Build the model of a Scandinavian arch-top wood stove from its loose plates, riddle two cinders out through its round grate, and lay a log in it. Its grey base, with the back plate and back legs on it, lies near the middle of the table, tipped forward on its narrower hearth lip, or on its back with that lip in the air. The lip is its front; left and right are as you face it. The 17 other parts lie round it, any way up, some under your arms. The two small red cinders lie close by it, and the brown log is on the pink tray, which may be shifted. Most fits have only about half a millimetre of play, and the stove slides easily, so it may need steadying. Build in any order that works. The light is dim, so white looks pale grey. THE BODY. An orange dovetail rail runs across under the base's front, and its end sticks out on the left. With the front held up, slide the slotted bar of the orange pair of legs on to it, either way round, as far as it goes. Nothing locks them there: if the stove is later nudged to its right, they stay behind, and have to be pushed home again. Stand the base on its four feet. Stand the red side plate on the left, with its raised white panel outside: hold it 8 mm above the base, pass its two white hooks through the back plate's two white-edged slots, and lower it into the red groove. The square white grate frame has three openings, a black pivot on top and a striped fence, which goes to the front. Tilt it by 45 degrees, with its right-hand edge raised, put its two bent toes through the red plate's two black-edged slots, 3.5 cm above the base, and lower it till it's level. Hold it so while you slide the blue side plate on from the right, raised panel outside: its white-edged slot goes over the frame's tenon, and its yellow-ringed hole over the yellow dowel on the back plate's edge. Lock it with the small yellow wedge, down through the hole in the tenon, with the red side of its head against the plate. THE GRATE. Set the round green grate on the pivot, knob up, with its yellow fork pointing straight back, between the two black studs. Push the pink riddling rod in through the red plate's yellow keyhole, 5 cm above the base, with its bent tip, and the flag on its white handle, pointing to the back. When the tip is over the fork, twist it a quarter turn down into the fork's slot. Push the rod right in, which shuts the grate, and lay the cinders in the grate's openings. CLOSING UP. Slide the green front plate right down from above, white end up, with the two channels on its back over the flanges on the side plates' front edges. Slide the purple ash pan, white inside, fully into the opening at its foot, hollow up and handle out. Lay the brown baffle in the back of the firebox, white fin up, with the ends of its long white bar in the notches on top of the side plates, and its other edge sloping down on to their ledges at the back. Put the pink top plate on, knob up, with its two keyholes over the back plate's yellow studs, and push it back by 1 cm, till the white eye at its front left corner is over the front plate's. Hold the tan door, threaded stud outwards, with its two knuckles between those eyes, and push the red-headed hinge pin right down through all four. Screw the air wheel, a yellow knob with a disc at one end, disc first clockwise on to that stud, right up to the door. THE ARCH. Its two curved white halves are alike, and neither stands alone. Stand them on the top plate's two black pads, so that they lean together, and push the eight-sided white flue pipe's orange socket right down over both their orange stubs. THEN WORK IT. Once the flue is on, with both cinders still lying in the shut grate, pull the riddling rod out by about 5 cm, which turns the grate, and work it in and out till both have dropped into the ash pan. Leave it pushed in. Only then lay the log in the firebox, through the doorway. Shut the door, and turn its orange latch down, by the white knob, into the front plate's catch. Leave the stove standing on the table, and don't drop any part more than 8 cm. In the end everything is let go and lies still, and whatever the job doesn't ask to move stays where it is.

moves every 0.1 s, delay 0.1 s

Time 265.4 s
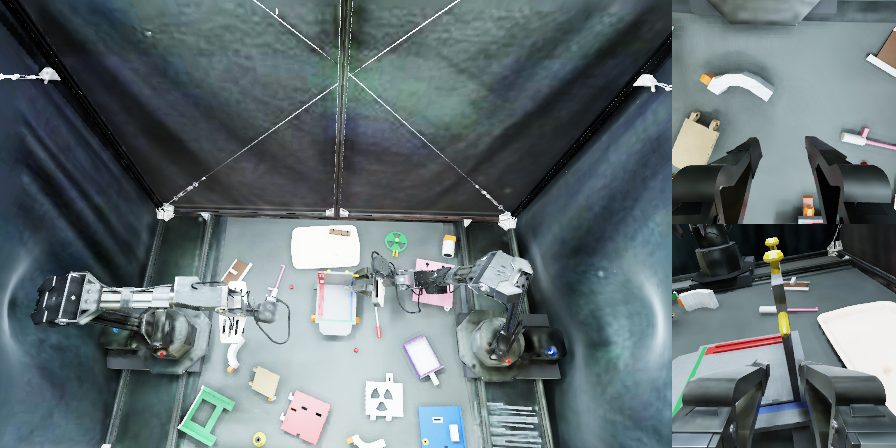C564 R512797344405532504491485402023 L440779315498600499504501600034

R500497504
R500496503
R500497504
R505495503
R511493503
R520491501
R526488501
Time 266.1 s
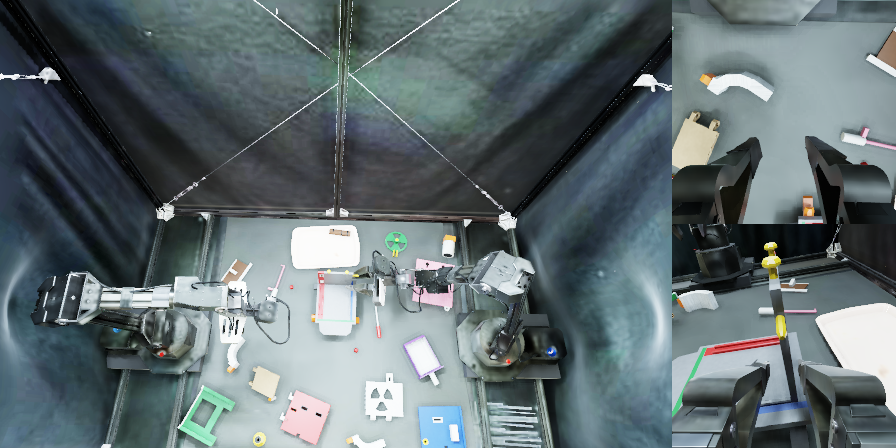C564 R515796344405531504491485401023 L440779315498600499504501600034

R528479499500500500540
R527469499500500500540
R518452496501501500528
R508439494501501500509
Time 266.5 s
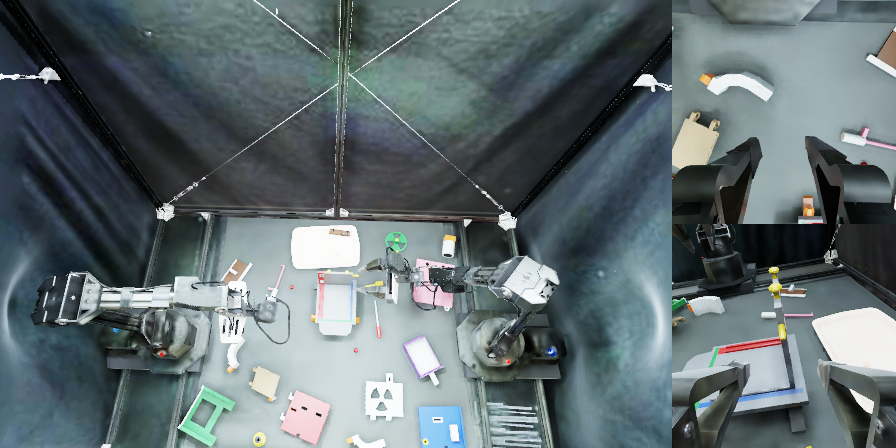C564 R523786344405531505490484402063 L440779315498600499504501600034

R500449485506496502500
R493463477511491504500
R489478474514486507500
R489484475516483509500
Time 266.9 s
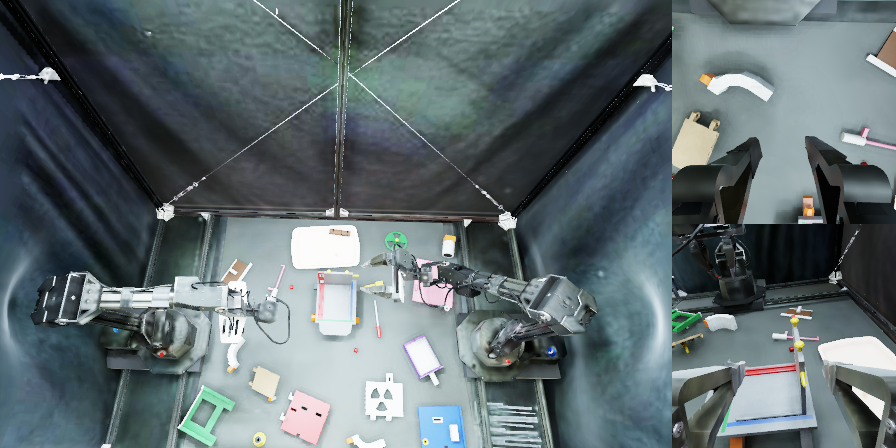C564 R522772339404528501496491400064 L440779315498600499504501600034

R489489475517482510500
R489494474516482509500
R487498470516482509500
R486499468516481509500
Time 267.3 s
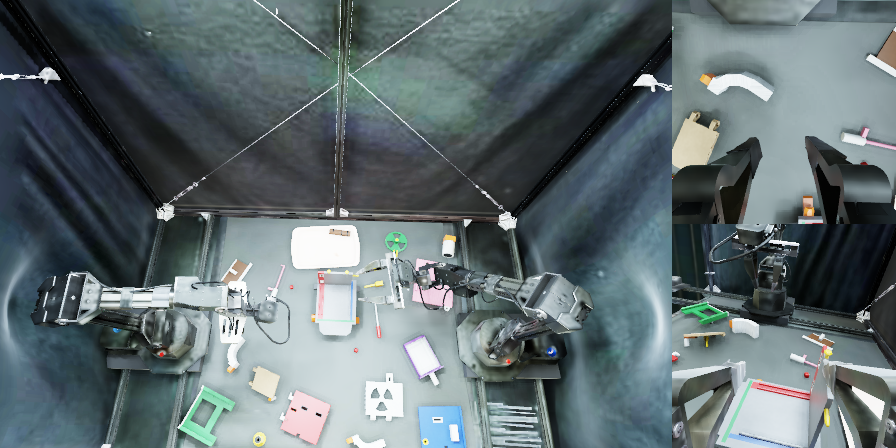C564 R519769329403518484519517403064 L440779315498600499504501600034

R486500466516481509500
R487500467516481509500
R487500467515481509500
R487501467516482509500
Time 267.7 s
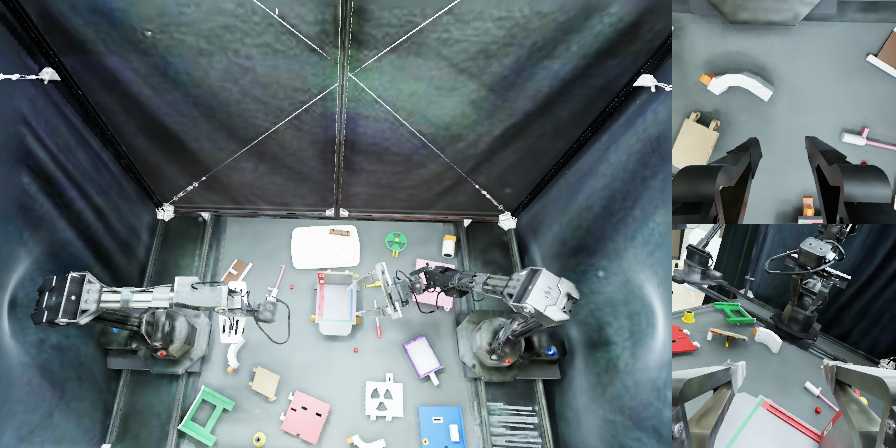C564 R516769318407512465537540416064 L440779315498600499504501600034

R487501467516482509500
R487501466516481509500
R488500467516481509500
R488501466516481509500
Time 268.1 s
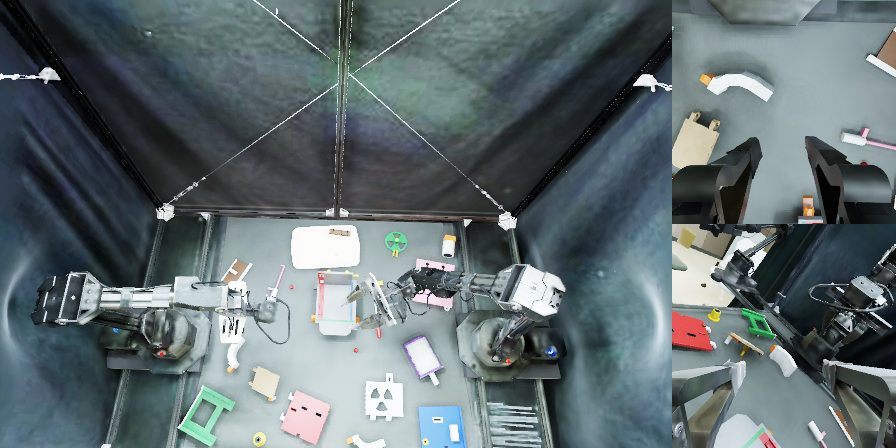C564 R512770308414512450547559434064 L440779315498600499504501600034

R488501467516482509500
R488501467516482509500
R488501467516482509500
R488501467516481509500
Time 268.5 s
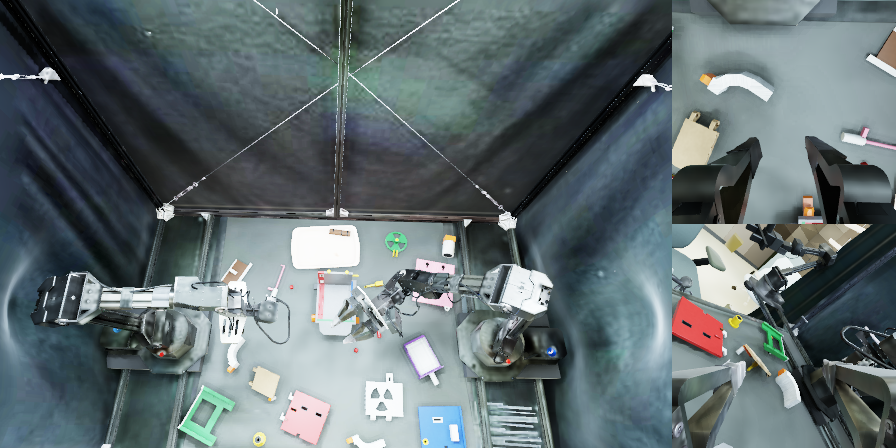C564 R509771297426515435551576459064 L440779315498600499504501600034

R488500467516481509500
R489501467517481509500
R489501467517482509500
R488501468517482509500
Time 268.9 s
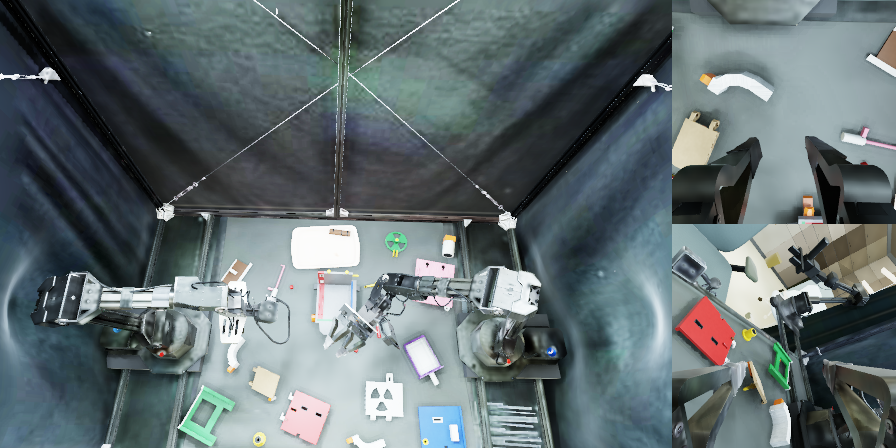C564 R505772285442523422546588492064 L440779315498600499504501600034

R488503469517482509500
R489503470517482509500
R490506473517482509500
R490508475517482509500
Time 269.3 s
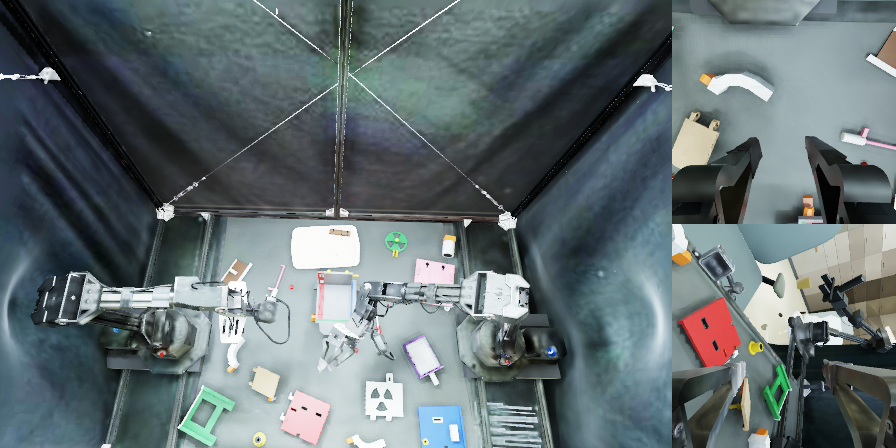C564 R501774276457535417535591520064 L440779315498600499504501600034

R491512477517483509500
R492515478516484509500
R492529479510489506500
R492544479505495503500
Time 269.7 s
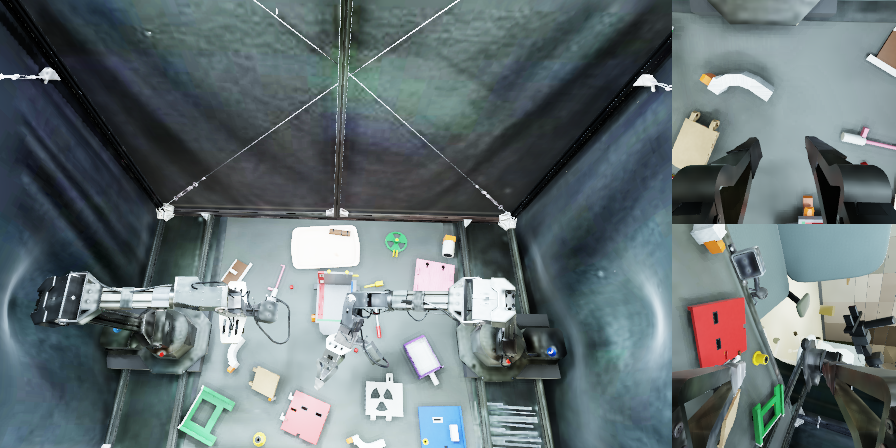C564 R499781269469547417519588542064 L440779315498600499504501600034

R494549485
R497549492
R500543496
R501537498
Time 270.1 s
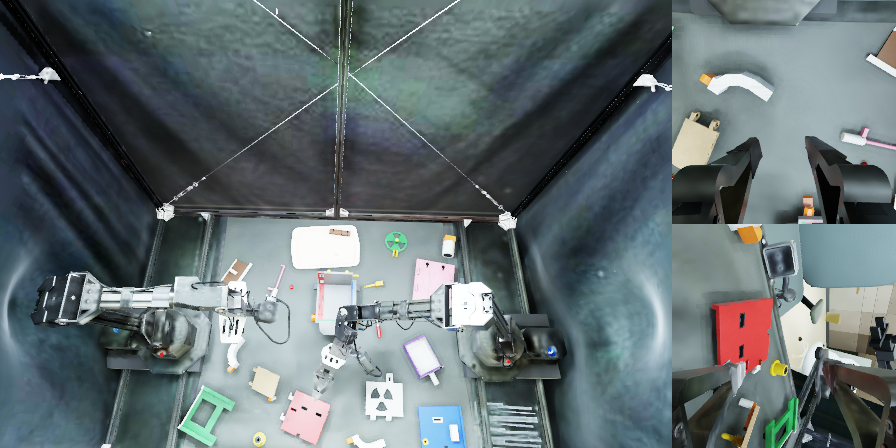C564 R497796266470548418517588545064 L440779315498600499504501600034

R501528498
R502521498
R502512498
R501505498
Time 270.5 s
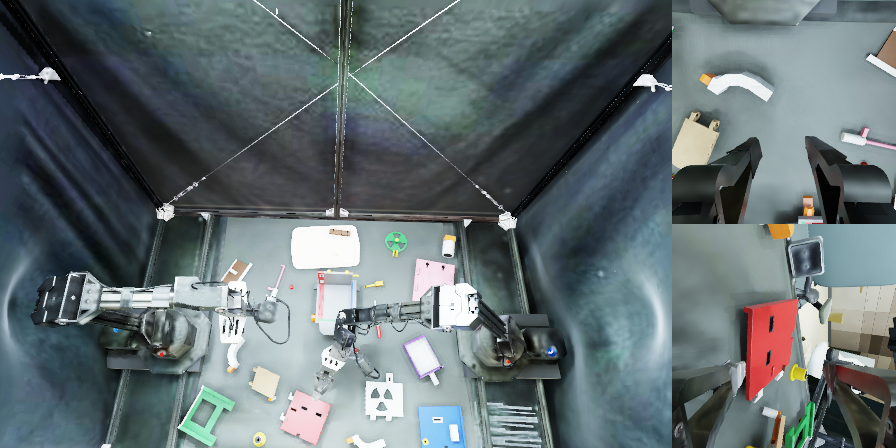C564 R497806266469548418517588545064 L440779315498600499504501600034

R502502498
R502501497
R501501498
R502501498
R502500498
R502501498
R502501498
R502500498
R502500498
R502500498
R502500497
hold
R502501498
R502500498
R498502496
R496504494499500501500
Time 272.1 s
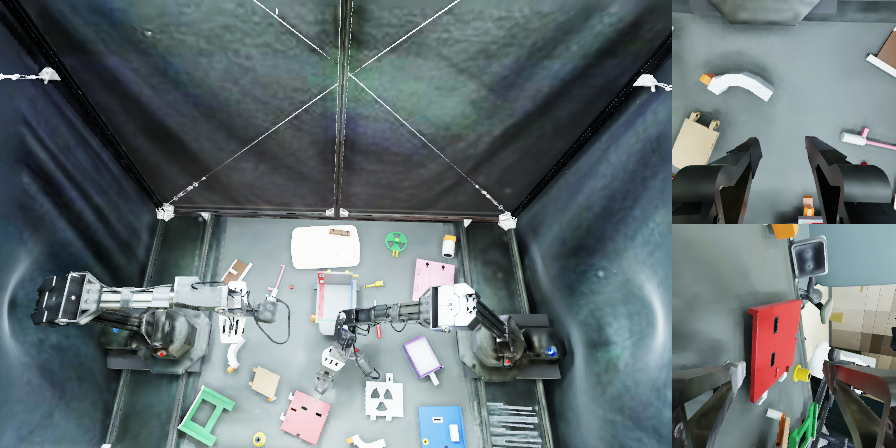C564 R497806266469548418518588544064 L440779315498600499504501600034

R495507493
R495507493
R496505494
R496504494
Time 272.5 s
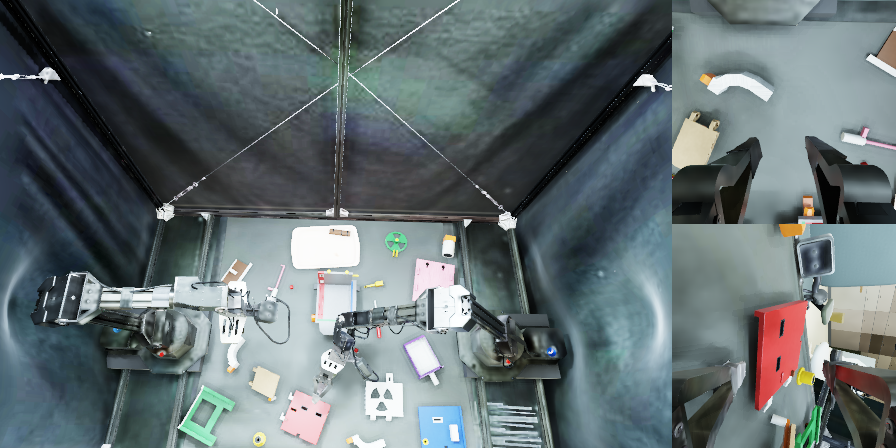C564 R496810264469547417518588544064 L440779315498600499504501600034

R496504495
R496504495
R497502495
R497500497
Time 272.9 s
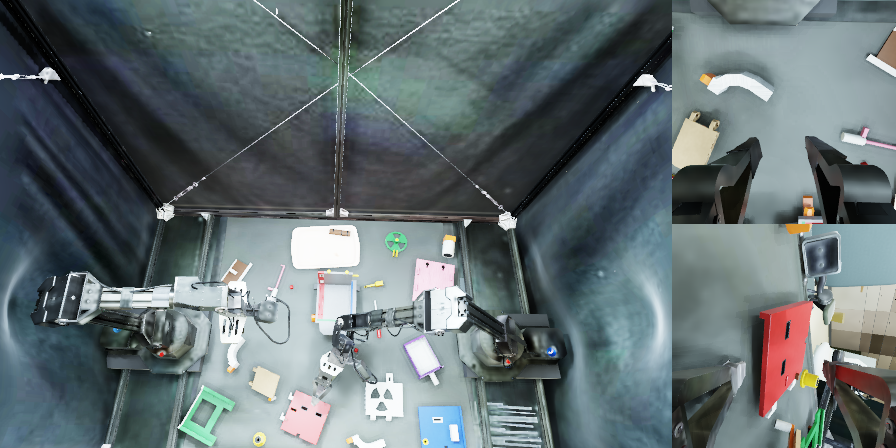C564 R496812263469547417518588544064 L440779315498600499504501600034

R497498498
R500501498500499499500
R503502498
R503502498
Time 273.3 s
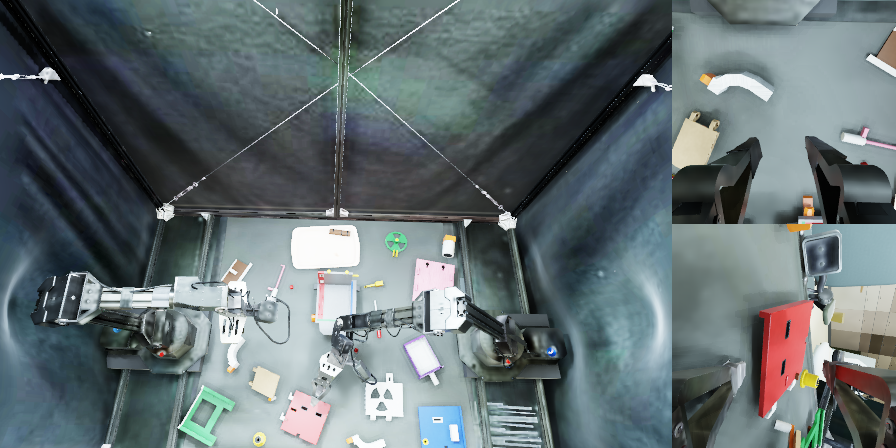C564 R495812263469547417518588544064 L440779315498600499504501600034

R502502498
R502502498
R503502498
R503502498
R503502498
R502502498
R502501498
R502502498
R502501498
R502502498
R502501498
R503502498
R503502498
R502502498
R499501496
R496500494500500500500
R496501491
R496501489
R496501488
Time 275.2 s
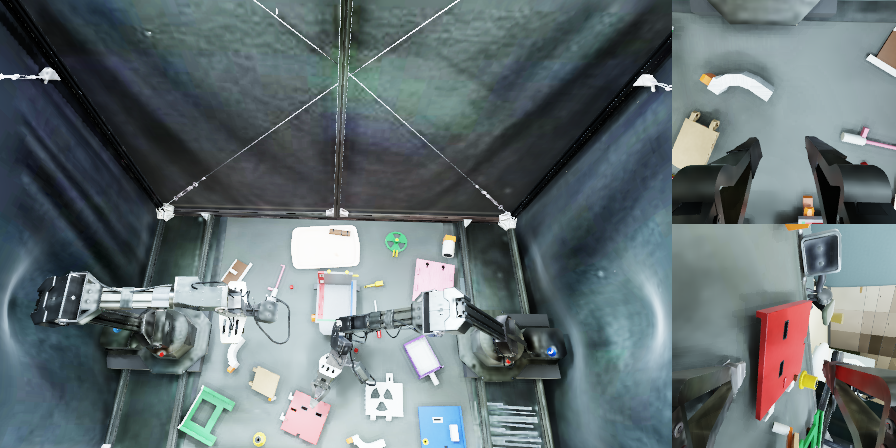C564 R494812262469547417517588544064 L440779315498600499504501600034

R495501488
R497500491
R498501492
R497501491
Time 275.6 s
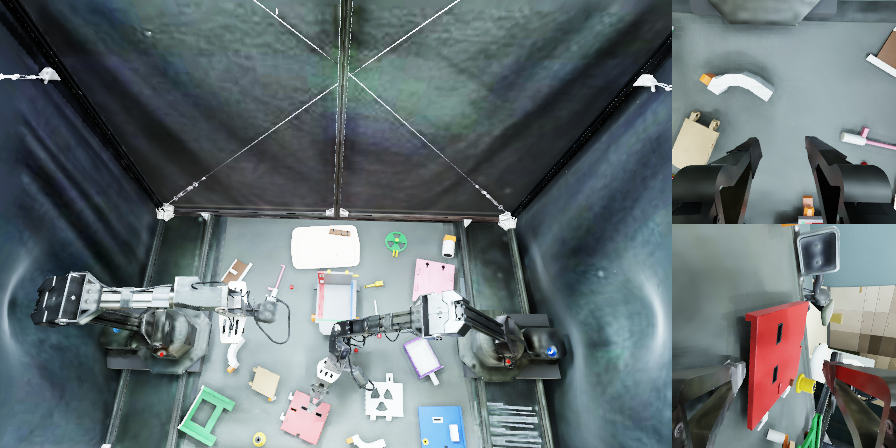C564 R493812259469547417517588544064 L440779315498600499504501600034

R497501491
R498500493
R499501496
R501503497
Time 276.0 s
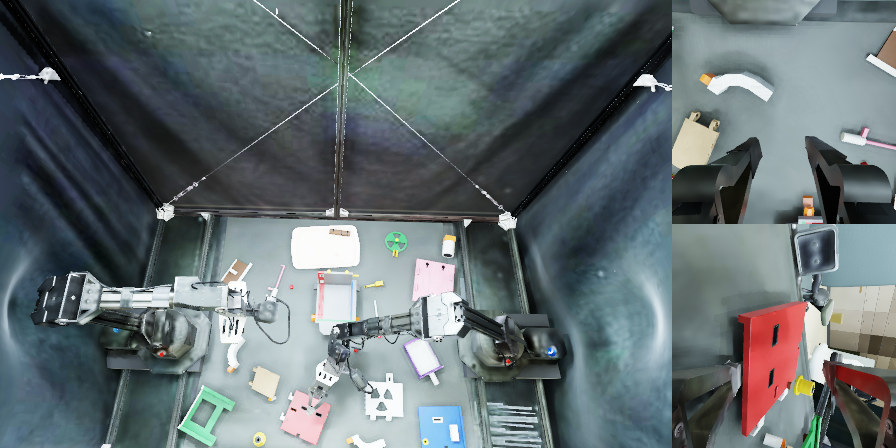C564 R493812258469547417517588544064 L440779315498600499504501600034

R503504497500500498500
R503504497
R503504497
R503504497
R503504497
R503504497
R503503497
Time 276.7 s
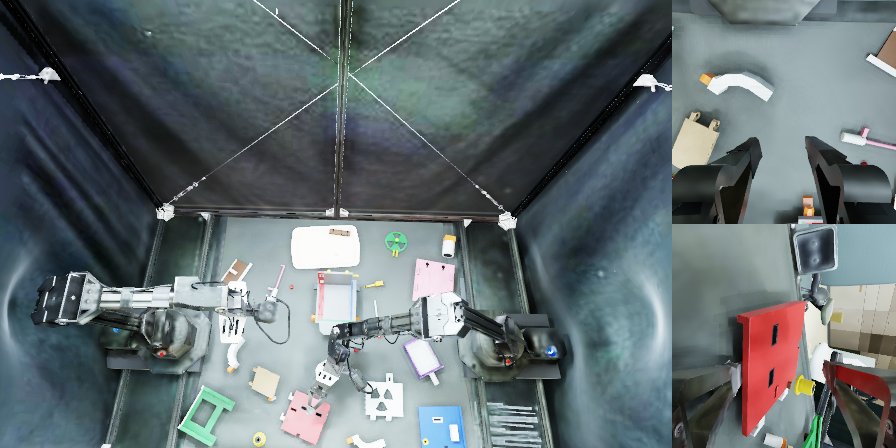C564 R493812258469547417518588543064 L440779315498600499504501600034

R502502497
R502502498
R502502498
R502502498
R502502498
R502502498
R502502498
R502502498
R502502498
R503503497
R502497497500499500460
R501492497500500500460
R499486499500500501472
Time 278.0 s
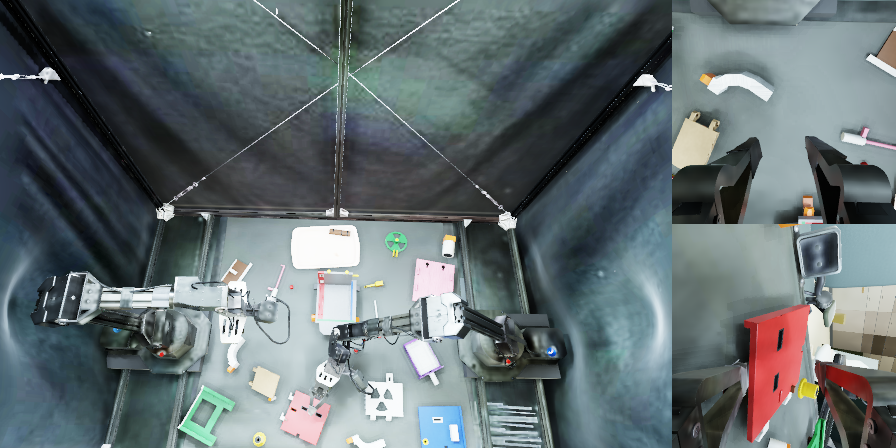C564 R494813257470548417519588544041 L440779315498600499504501600034

R497482501500501502491
R495477503
R495474502499501503500
R495476503499500503500
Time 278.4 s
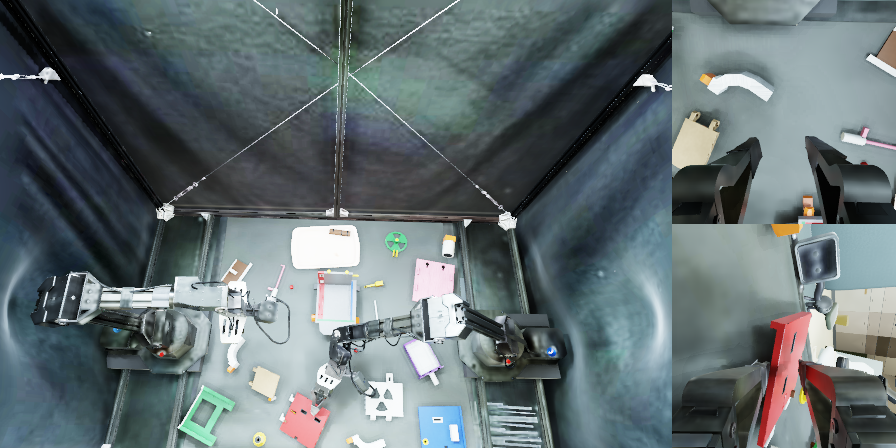C564 R495812256471549418521587544023 L440779315498600499504501600034

R495480503499500504500
R494483504499501504500
R493485504499501504500
R493485504499501504500
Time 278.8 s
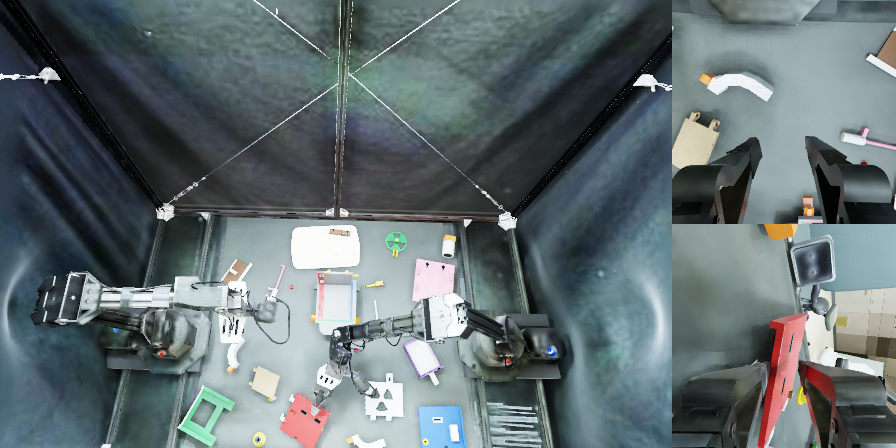C564 R495812256472549417522587544023 L440779315498600499504501600034

R493485504499501504500
R493485504500501504500
R494485504500501504500
R494484504499501504500
R494484503499501504500
R494484504499501504500
R494484503499500504500
R494484503499500504500
R494484504499501504500
R493485504499501504500
R493484504500501504500
R494485504499501504500
R494484504499501504477
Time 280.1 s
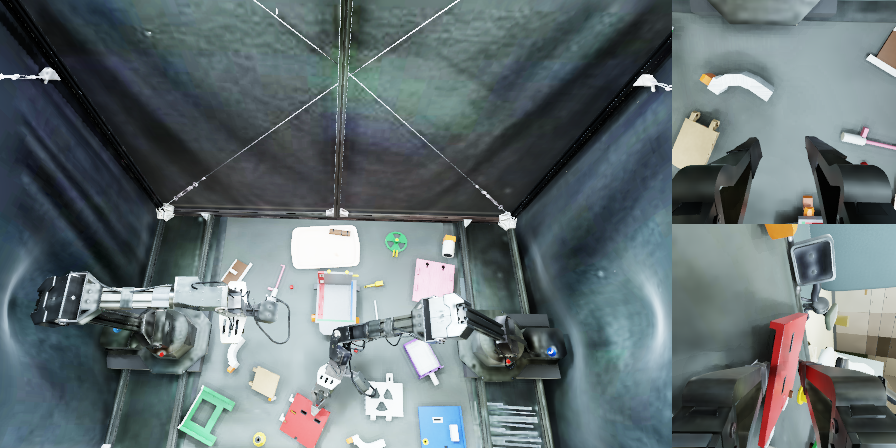C564 R495812256472549417522587544023 L440779315498600499504501600034

R494484504499501504477
R494485504499500504490
R494489506500501503494
R495490506501501503494
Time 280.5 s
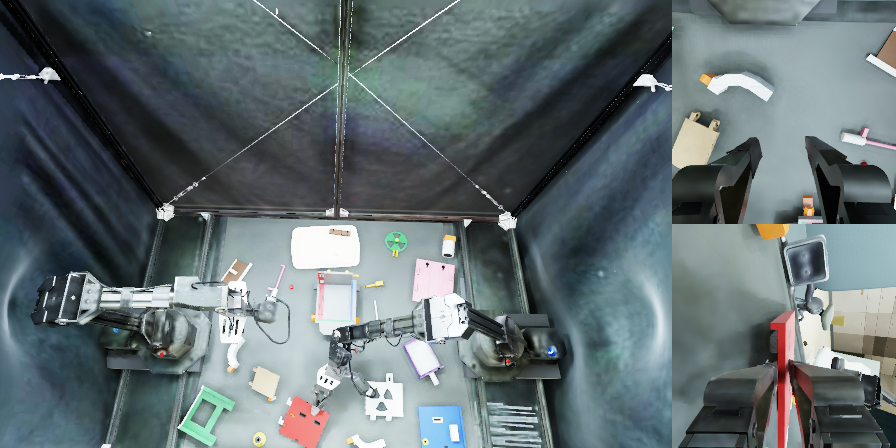C564 R495810255472548417521588543007 L440779315498600499504501600034

R494490506501501503494
R495489506500501503494
R494489507500501503494
R494489506500501503494
R495490506501501503494
R495490506501501503494
R494489507500501503494
R495490507500501503494
R495489506500501503494
R494490507500501503494
R494490507500501503494
R494489507500501503494
R494490507501501503494
R494490507501501503494
R495489506500501503494
R495490507500501503494
R495483507500501503494
R494475506500501503494
R494462507500501503494
R494451506500501504494
